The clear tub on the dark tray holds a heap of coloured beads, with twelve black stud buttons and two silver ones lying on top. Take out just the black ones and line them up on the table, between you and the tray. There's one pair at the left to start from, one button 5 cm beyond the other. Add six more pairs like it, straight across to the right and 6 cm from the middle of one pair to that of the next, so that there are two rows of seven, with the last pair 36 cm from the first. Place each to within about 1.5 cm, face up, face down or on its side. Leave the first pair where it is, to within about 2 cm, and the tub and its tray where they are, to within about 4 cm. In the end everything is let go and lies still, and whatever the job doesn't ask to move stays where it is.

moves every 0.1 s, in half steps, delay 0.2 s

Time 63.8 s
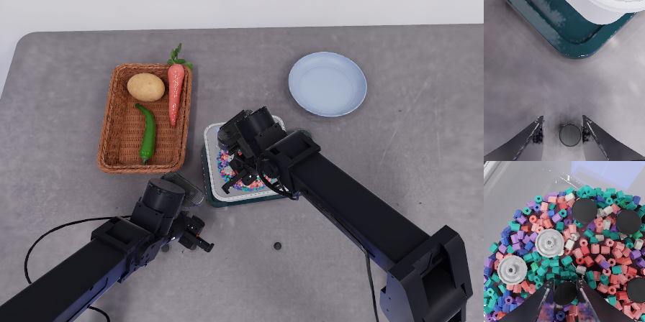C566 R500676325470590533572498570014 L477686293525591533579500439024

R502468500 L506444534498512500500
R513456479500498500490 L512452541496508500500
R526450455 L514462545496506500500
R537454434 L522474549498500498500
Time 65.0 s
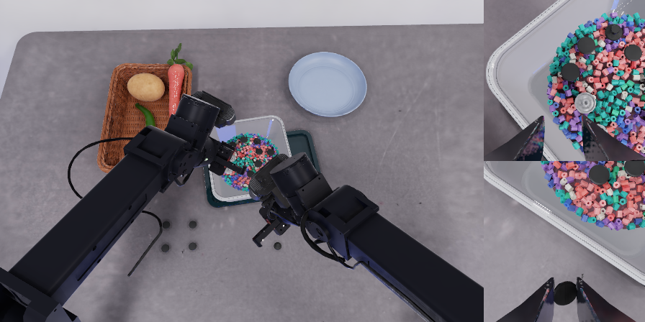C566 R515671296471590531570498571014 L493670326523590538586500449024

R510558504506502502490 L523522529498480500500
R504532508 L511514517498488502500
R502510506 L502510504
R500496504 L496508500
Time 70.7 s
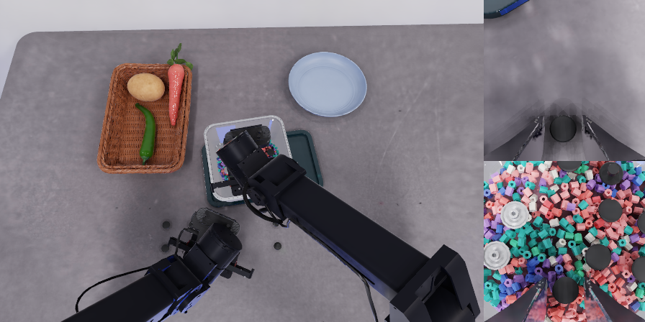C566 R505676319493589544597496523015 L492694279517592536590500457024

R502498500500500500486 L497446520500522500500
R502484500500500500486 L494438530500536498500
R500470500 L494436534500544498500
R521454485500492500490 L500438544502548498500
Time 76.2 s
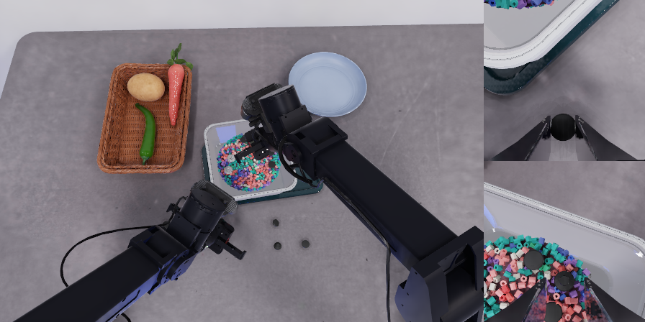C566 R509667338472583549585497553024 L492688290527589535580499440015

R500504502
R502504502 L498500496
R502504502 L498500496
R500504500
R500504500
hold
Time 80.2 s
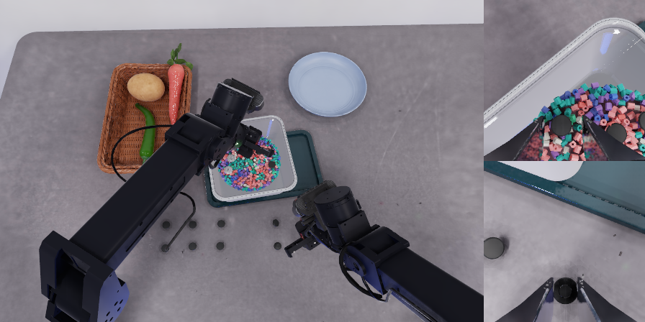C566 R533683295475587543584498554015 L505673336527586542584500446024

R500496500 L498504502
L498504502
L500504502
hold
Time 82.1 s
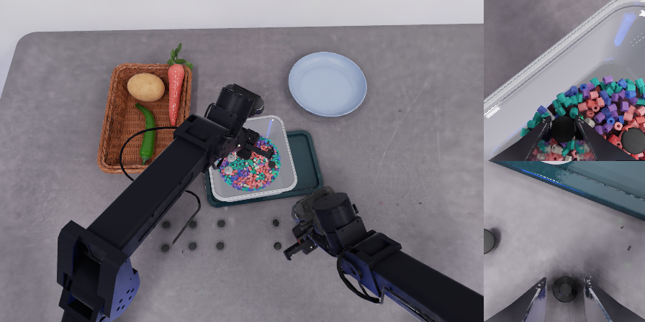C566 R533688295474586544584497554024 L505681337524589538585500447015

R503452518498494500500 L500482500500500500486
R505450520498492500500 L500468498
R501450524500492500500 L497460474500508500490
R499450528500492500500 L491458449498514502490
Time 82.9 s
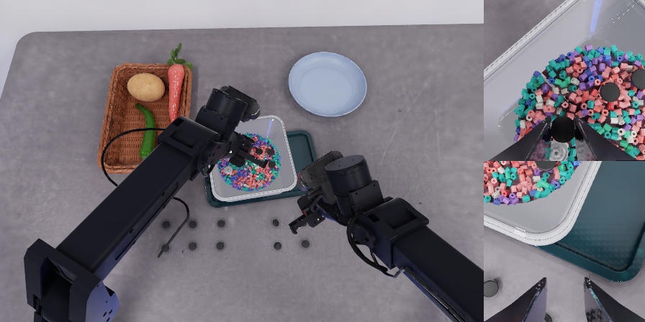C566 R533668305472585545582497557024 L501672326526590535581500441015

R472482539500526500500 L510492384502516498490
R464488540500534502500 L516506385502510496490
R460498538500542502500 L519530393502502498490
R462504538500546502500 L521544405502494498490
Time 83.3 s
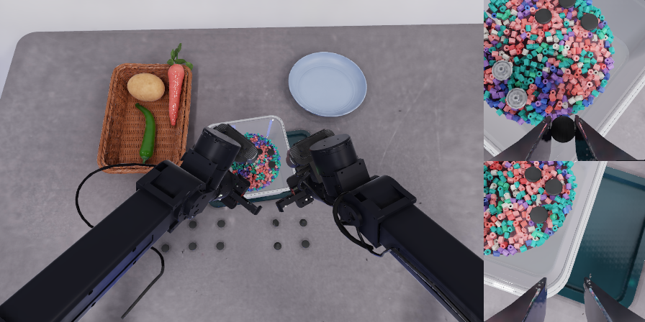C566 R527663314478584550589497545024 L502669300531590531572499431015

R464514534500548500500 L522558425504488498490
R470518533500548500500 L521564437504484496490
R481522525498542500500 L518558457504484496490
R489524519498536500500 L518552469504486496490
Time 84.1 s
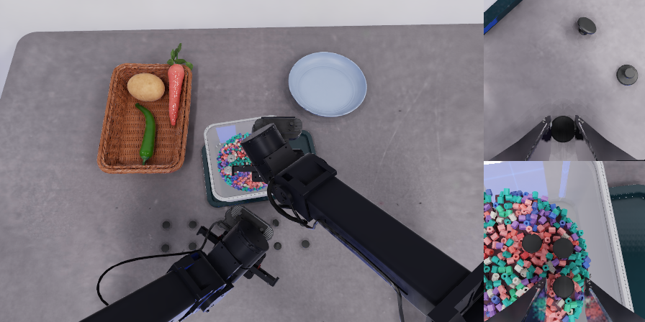C566 R518668323500583555600497505024 L507689279527590535579500438015

hold
hold
hold
hold
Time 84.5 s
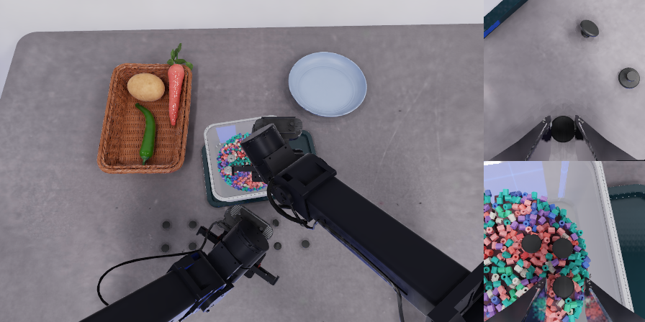C566 R518668323500583555600497505024 L507688279527590535579500439015

hold
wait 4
R498512502498502500500 L500514500
R496524502496506500500 L500530500
R498532500494508500500 L498534498
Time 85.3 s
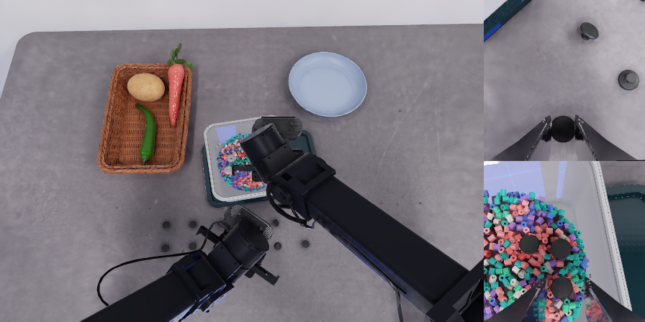C566 R518668324501583555600496504024 L507688279528589536579500439015

R500532500492508500500 L498530496
R498524500494506500500 L500514500502500500514
R498518500 L498508500500500500510
R500510500498502500476 L498492498500500500506
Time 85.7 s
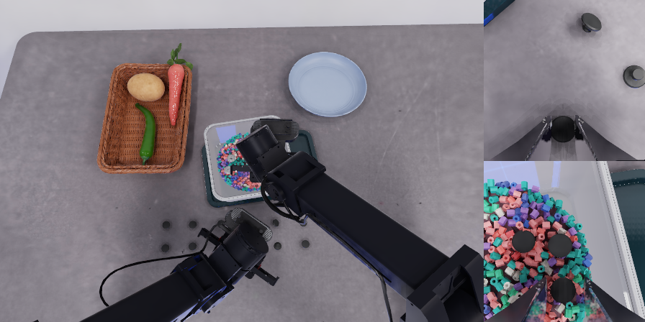C566 R518674324504586552600496500024 L507692279528589536579500439016

R500504500500502500476 L496480498
R500498500500500500485 L490462503500508502500
R500496500500500500485 L485450511500518502500
R500482500500500500485 L481444523500528500500
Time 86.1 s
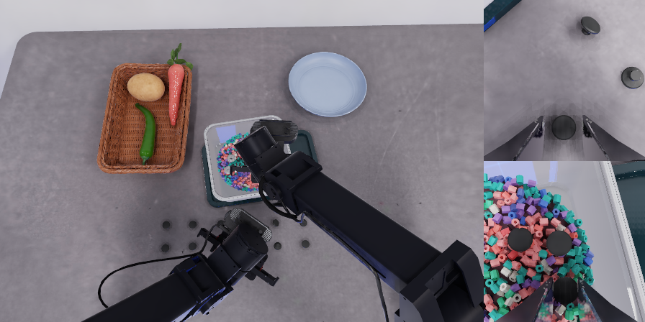C566 R518676324505586551600496498015 L507690279528588537579500439024

R500468500 L481442527500534500500
R507452480500494500490 L482444535500538498500
R516440461500488500490 L486446539500540498500
R537452440500482500490 L491456550500536496500
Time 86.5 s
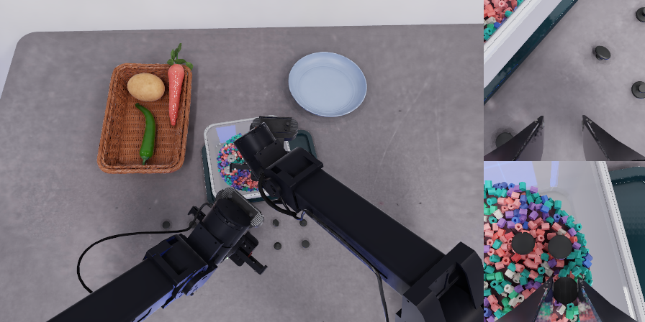C566 R518672324505586550600496498015 L503678285534587534570501429024

R554474427498478500490 L499464556500532496500
R568502421498478500490 L511482567500520496500
R576516422500480502490 L520490573500510496500
R572538418500484502490 L536504578500494496500
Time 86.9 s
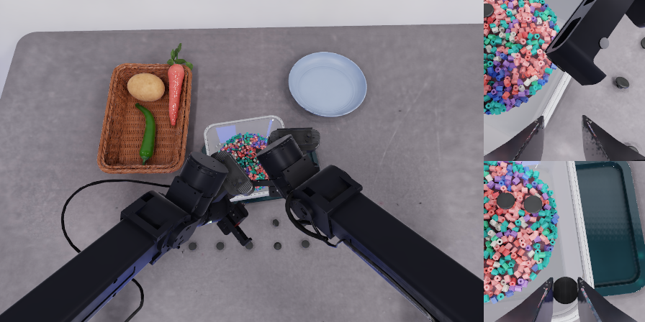C566 R527664312500586551600495508015 L502669298542585530557501418024

R566550419502488504490 L546510582500482494500
R556560425502492504490 L552518583500470494500
R550560430504494504490 L556522579500462496500
R535552444504498504490 L551520567500462496500
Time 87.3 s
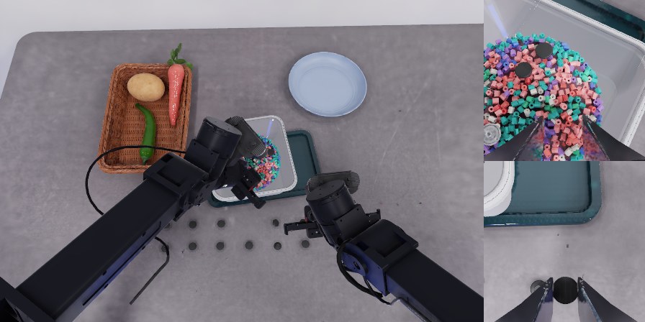C566 R542673295497587549599495515015 L509669314543584534561501421024

R524546455 L543520554498466498500
R509522480 L523518527496480500500
R500504496 L504514508496490500500
R496494504 L496510502
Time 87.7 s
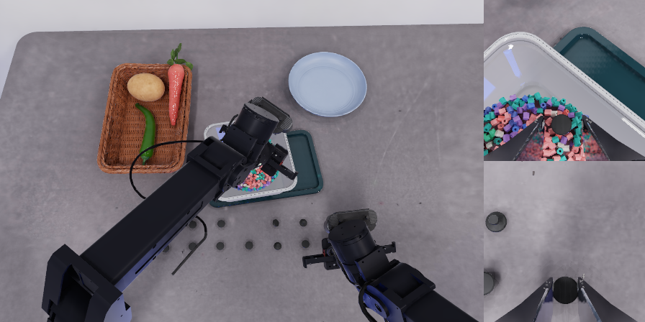C566 R550683284496587549599495515015 L520671327536582544576501435024

R496498500 L498508502
L498506502
L500506502
L500506500
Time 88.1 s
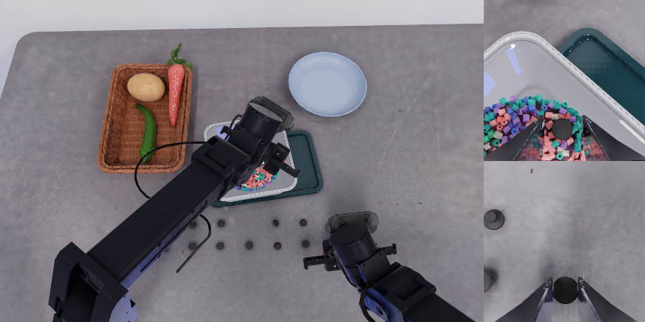C566 R550683284496586550599496515015 L520672328535582544578500438024

L500504498
hold
hold
R502516498 L500514500498500502500
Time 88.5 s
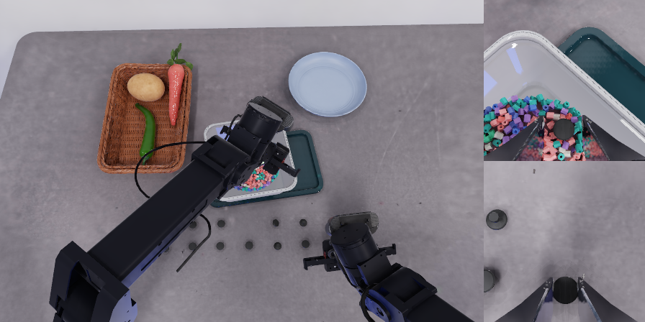C566 R550683284495586550599497515015 L520673328535583544578500438024

R502532496 L502526502496500504500
R502534498 L502536502494500506500
R500522502 L502534500494500506500
R498508504502502500514 L500524500
R500502502502502500509 L500516500
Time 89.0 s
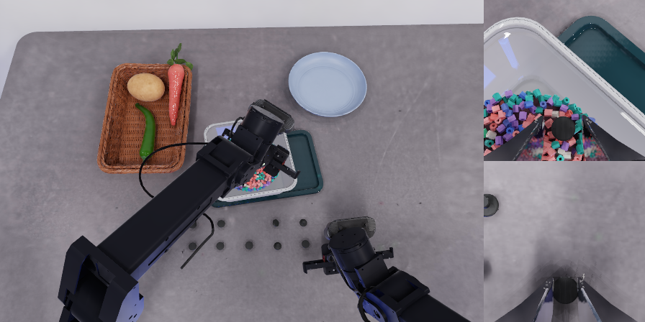C566 R550688283495586550599497516015 L520678328533585542578500438024

R504490500500502498506 L502508500498500500476
R502474500 L502506500498500500476
R501454514500488498500 L500502500498500502486
R499444528498476500500 L498500498498500502486
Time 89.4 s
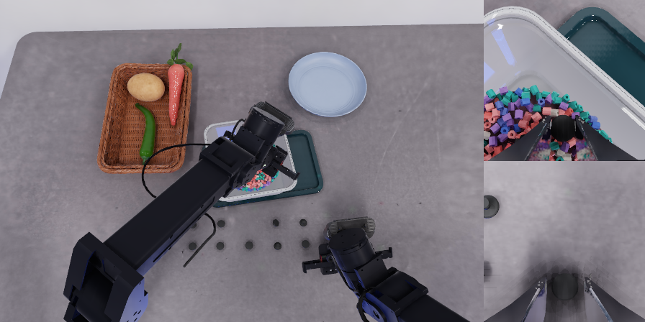C566 R550688283495586551599497516024 L520680328532585541578500438015

R492436544496460498500 L498486498500500502486
R485434549496448498500 L498472498
R477436559496442496500 L492458470500506500490
R469442563494438496500 L483450439500510500490
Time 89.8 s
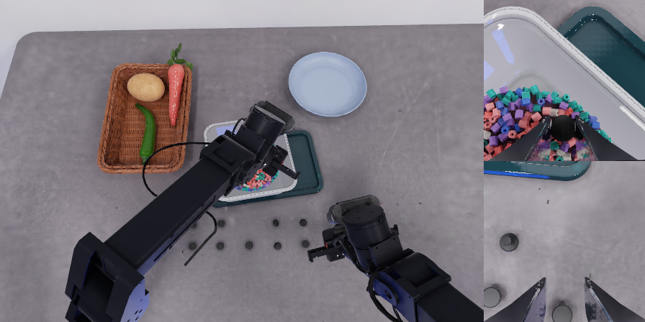C566 R548676291486586549595498531024 L520680328532586540578500438015

R457450568492442496500 L479452409502512498490
R448460569492446496500 L479460393502514498490
R436476571492458496500 L482476387502508498490
R428488568492468498500 L481486391502502498490
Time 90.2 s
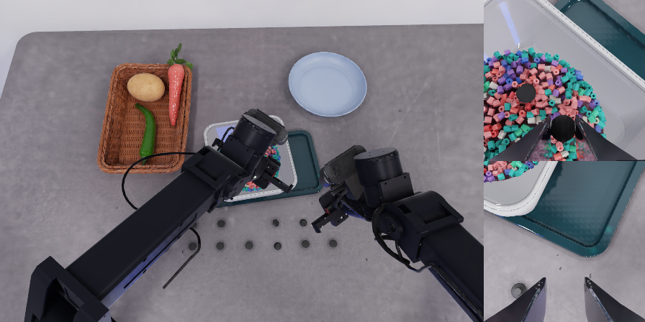C566 R541664306472587540578497562024 L514672316532586539576500436015

R419502566494480498500 L483510409502490498490
R413512562494490498500 L482528427504482498490
R415522556494502498500 L482554457504478498490
R421528550494510498500 L483566479504478498490
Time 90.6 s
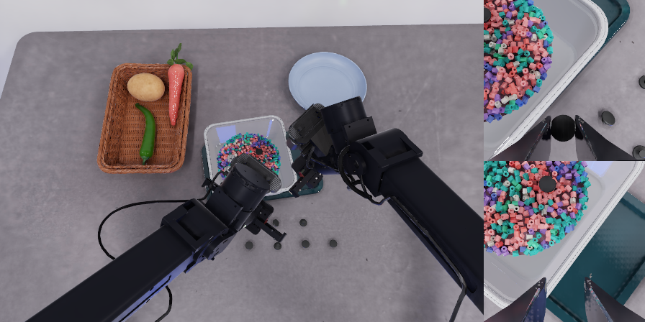C566 R526662321467589532565497576024 L511672295533586538576500435015

R436528541494514498500 L486566501504480498490
R446528531494514498500 L490562509502484498490
R473518517496510498500 L496532510504490498490
R494512504496506500500 L498508508504494498490
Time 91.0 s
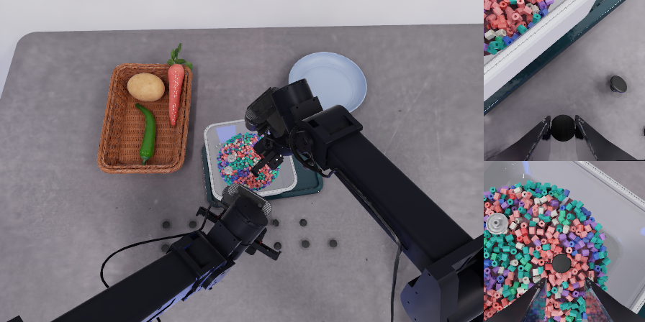C566 R511666331469589532568497574024 L507685290527587542583501445015

R502506500 L502494504
R502504502
R502504502
R500504500
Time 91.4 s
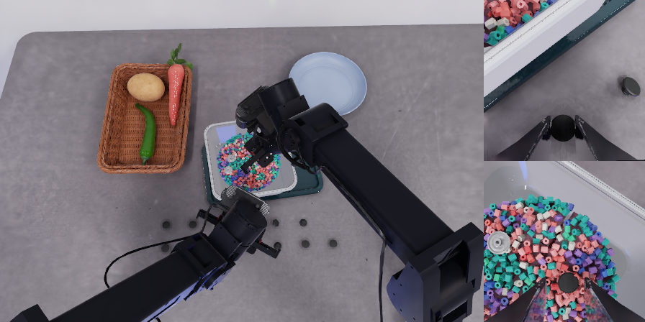C566 R508668332470590532569497572024 L507688291527586544585500447015

R500506500
R500504498
hold
hold
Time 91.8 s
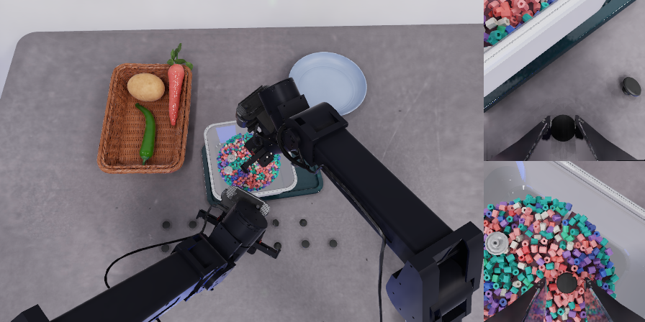C566 R508668332470590532570498571024 L507688291526586544585501448015

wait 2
R500516502498498498500 L498516502
R502530504494496496500 L498532506
R502538502494494494500 L498534504
R500538500494494494500 L500528502
R498524502498494496500 L502512502500500498514
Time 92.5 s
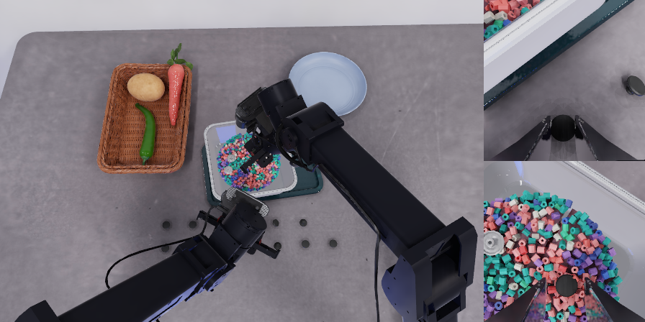C566 R508672332471591529570499572024 L507691292526586545585501448015

R498518502498496496500 L500506502500500500509
R498508500 L500484500498500500506
R500506500 L500466500
L500472502
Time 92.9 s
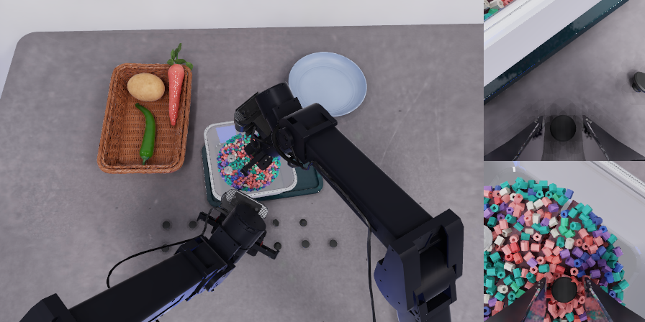C566 R508677333473592527568499573024 L507693292526586545585501448024

L500488500
L498504498
hold
hold
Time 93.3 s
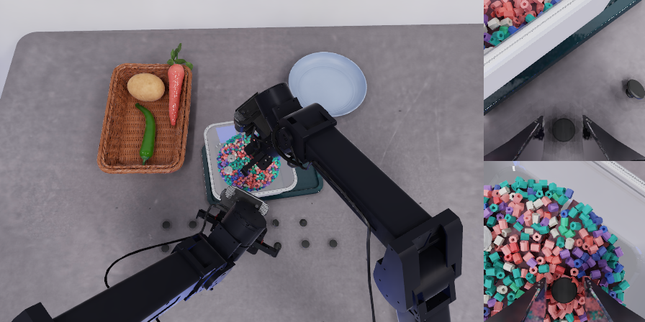C566 R508677333473593526568499573024 L507689292527585545586501448024

hold
hold
hold
hold
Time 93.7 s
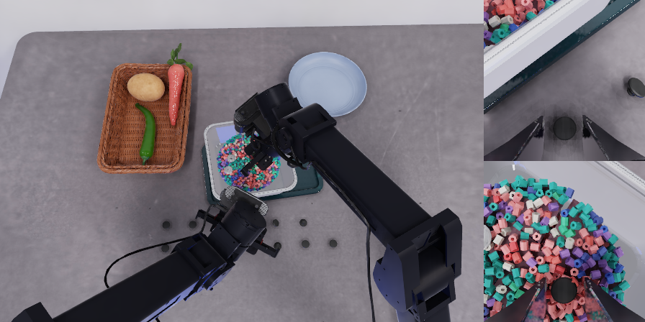C566 R508677333473593526568499574024 L507689292526586544586501448024

hold
R498500500 L496496496
R498502500 L492494492
R498502500500500500476 L487488487500496500505
R498502498500500500476 L483486481498494502505
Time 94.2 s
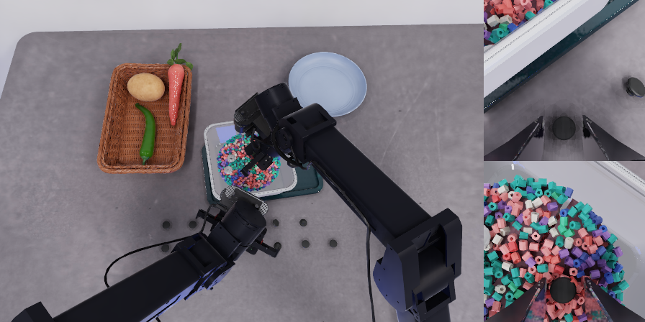C566 R508677333473593527568498574024 L507689292527586544585500448024

R498502498500498500486 L477484477498492504505
R498502498500498500486 L473484475498492504500
R500494498500500500486 L469482472498490504500
R500488498 L467480470498490504500
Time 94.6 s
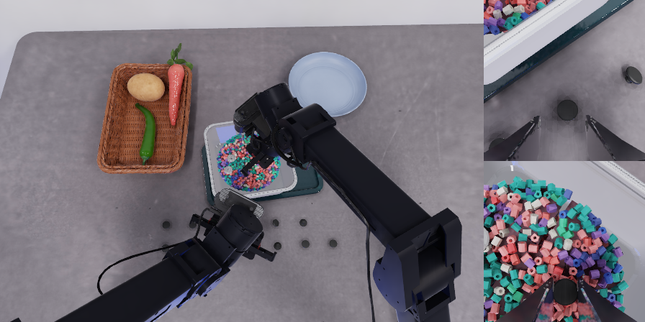C566 R508677333473593527567498574015 L504685289525586544587500451029

R500474496 L466480468498488504506
R498458498 L464480468496488504506
R515446481 L464478468496488504506
R534444462500504500490 L462476468496488504500
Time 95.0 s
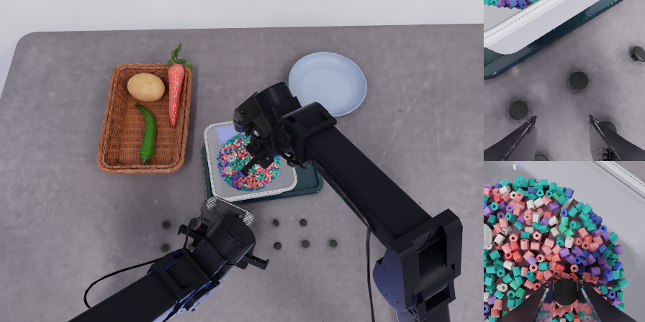C566 R508675333474593526567498574015 L499681283522587544590499456034

R555450439500508500490 L462478466498488504500
R570458431500510500490 L462478466498488506500
R578476428502512502490 L464480468496490506505
R582490424502512502490 L463480470496490504505
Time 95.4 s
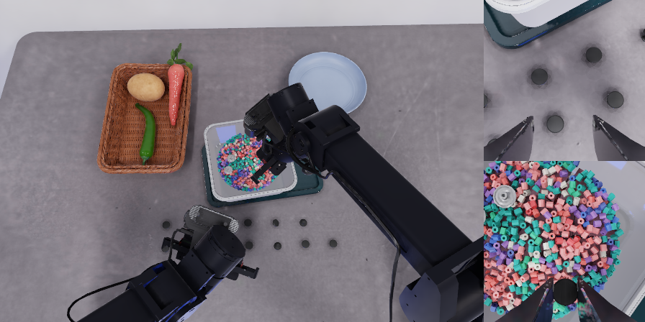C566 R517666321475593526569498572015 L492675277518589543593499463038

R584516426502512502490 L465482470498490504506
R582532430504512502490 L467482472498490504500
R573552442504510502490 L471486477498490504500
R567560451506506502490 L473488479498492504500
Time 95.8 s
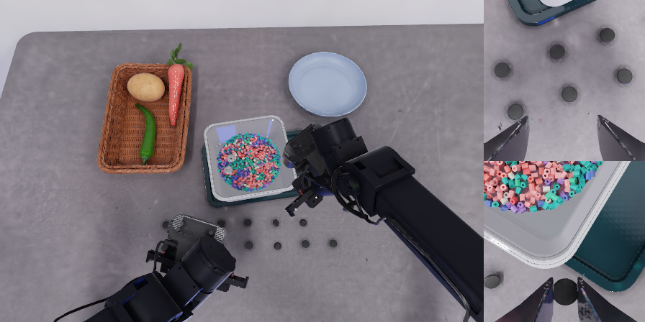C566 R532668307477593527574498567015 L487671272515590541595499468044

R552560465506504504490 L477490483500494504505
R539552476506502504490 L481492487500494504505
R516524493506500504490 L486498493
R502500502506500504490 L490500496
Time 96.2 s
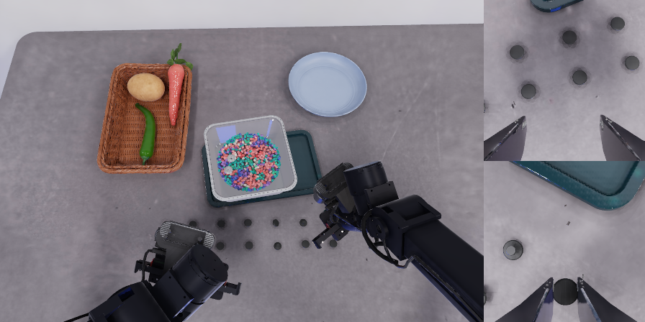C566 R547683296479594528578498563015 L484669269513591540596499472049

R496488506506500504490 L494498500
R496492502 L494498500
R496494500 L494500500
R498494500 L494500500
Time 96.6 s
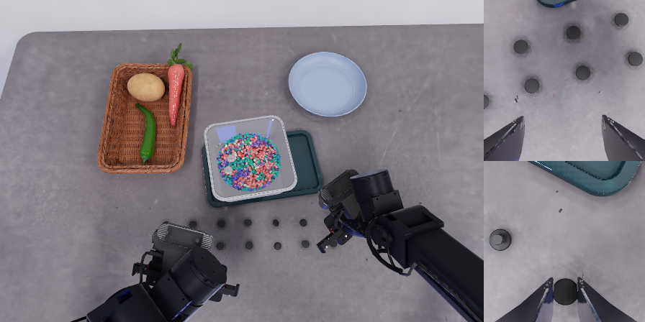C566 R547683296479593530578498562015 L483669268512591540596499473049

R498494500 L496500500
hold
hold
hold
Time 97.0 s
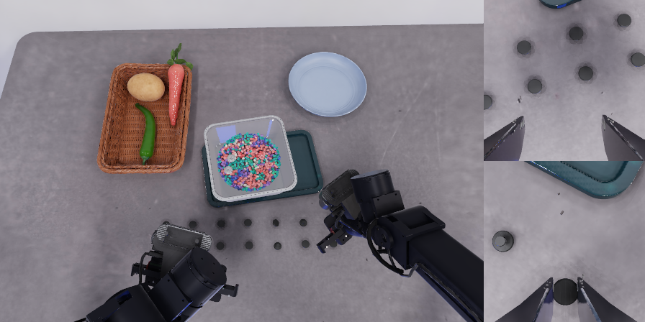C566 R547683296478592531578498563015 L483669268511591541596500473049

R502518498
R502536498
R502536500
R502526502
R500510504502500500514
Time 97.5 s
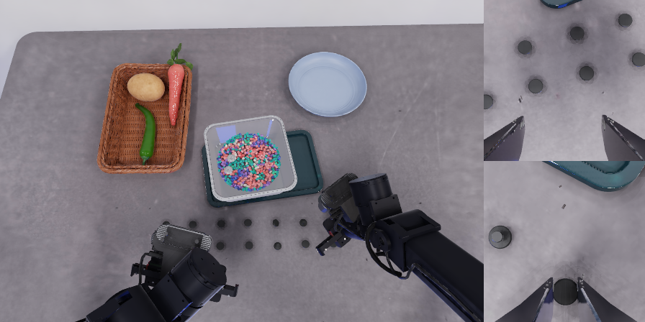C566 R547687295478593530578498563015 L483669268511591541596500473049

R500504502500500500509
R500488502500500500506
R500474502
R491452478502510502508
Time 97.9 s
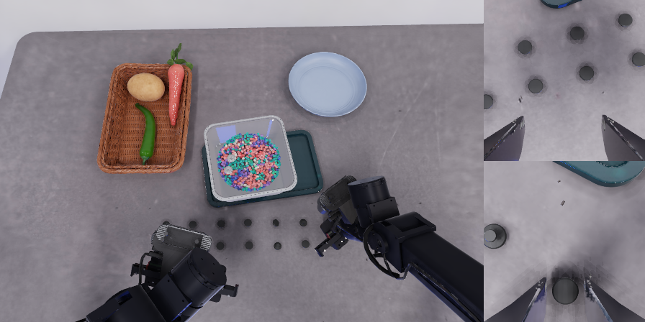C566 R547689295477592531578498563024 L483669268511591541596500473049

R480438453504522504508
R476432429506532504514
R478434421508542504510
R482442427508542502514
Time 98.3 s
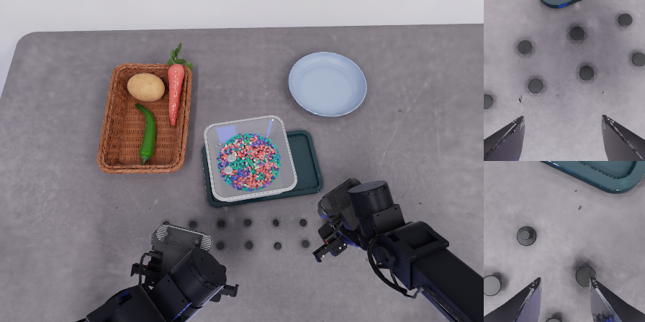C566 R544678290477591536582498557033 L483669268511591541596500473049

R485450435506540502510
R498474464502528500506
R510492491500516498500
R510498504502508498500
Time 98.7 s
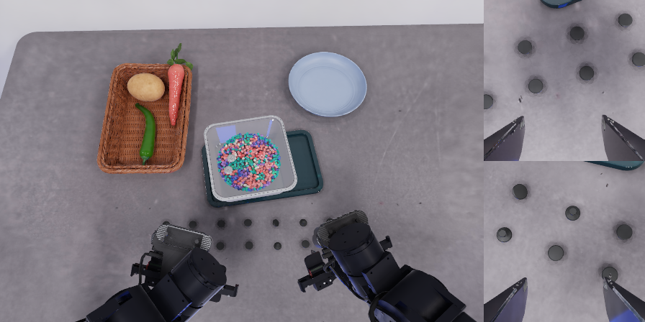C566 R539667276482588544591498540049 L483669268511591541596500473049

R506496504
R506496504
R506496506
R504498504
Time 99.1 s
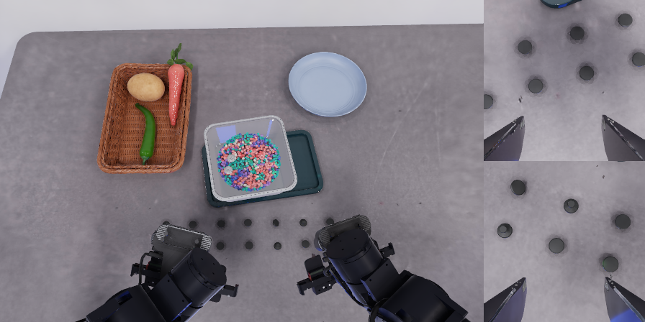C566 R540666276484588545593498537050 L483669268511591541596500473049

hold
hold
hold
hold
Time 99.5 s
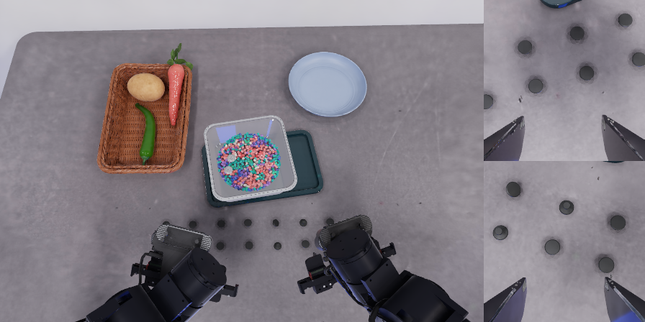C566 R540666276485588546593497536050 L483669268511591541596500473049

hold
hold
hold
hold
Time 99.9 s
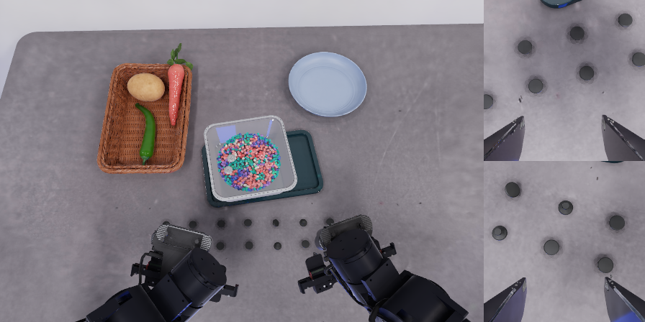C566 R540666276485588546593497536050 L483669268511591541596500473049

hold
hold
hold
hold
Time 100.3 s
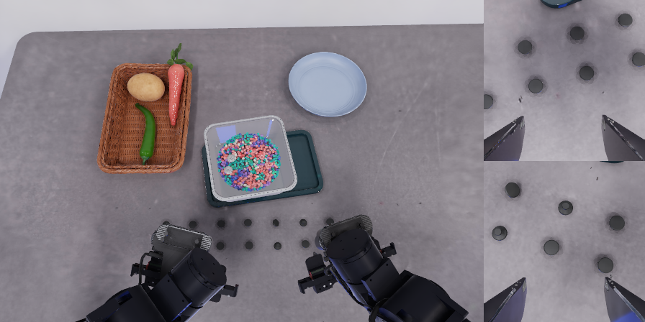C566 R540666276485588546593497536050 L483669268511591541596500473049

hold
hold
hold
hold
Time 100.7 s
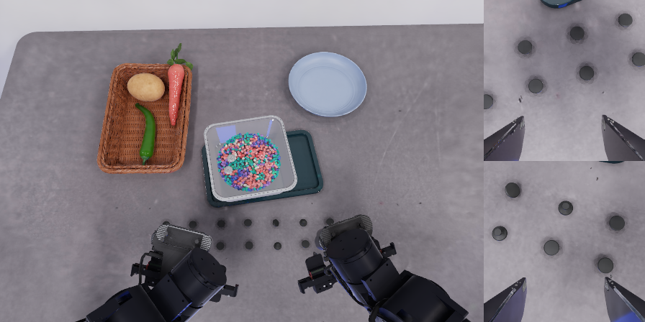C566 R540666276485588546593497536050 L483669268511591541596500473049

done
